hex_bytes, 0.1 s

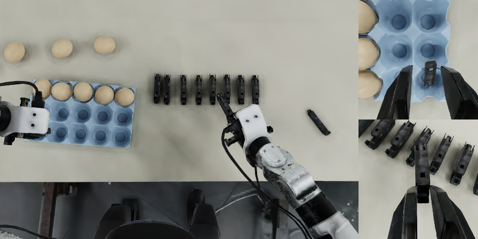R 170 821 145, -36 65 67, 89 2 45, 13. L -247 790 117, 45 89 1, -8 5 -100, 30. Camera 864, 6 98 17, 100 -6 0

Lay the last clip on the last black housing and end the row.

80B8B480675A80587FFFF7D880381C8007FD7F4A42
